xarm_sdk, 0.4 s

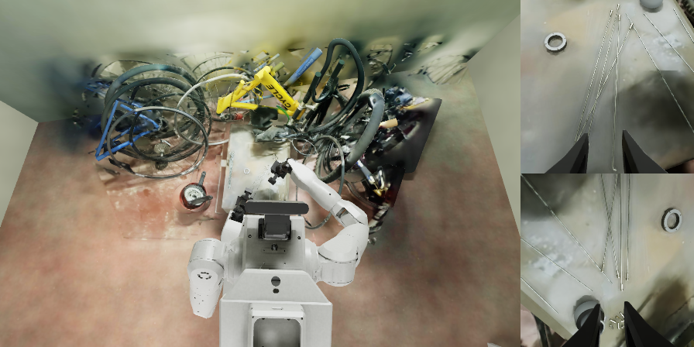R 508 -37 145, 10 36 -93, 52 78 35, 18. L 352 113 127, 66 -25 -71, -35 -94 0, 27. Camera 32 43 1557, 31 0 -95, 2 -100 0
right.set_servo_cartesian([507.7, -36.9, 145.0, 159.2, -6.5, 148.4])
right.set_gripper_position(172)
left.set_servo_cartesian([352.3, 112.8, 127.5, 179.7, -44.7, -20.1])
left.set_gripper_position(253)

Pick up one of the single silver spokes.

right.set_servo_cartesian([516.8, -20.6, 124.1, 168.5, -1.8, 162.8])
right.set_gripper_position(176)
left.set_servo_cartesian([351.7, 110.7, 127.1, 179.9, -44.6, -20.0])
left.set_gripper_position(252)
